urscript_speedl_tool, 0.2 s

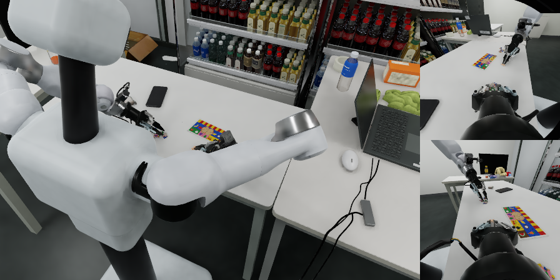R -60 968 908, -65 49 58, 66 0 75, 10. L -211 957 995, 77 64 -8, -10 0 -100, 26. Camera 978, 0 71 70, 100 0 0

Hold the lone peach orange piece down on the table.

speedl(in_tool([0.000, 0.002, 0.003, 0.00, 0.00, 0.00]), a=5) # right
rq_move(227) # right
speedl(in_tool([-0.011, -0.003, 0.004, 0.06, -0.04, -0.05]), a=5) # left
rq_move(181) # left
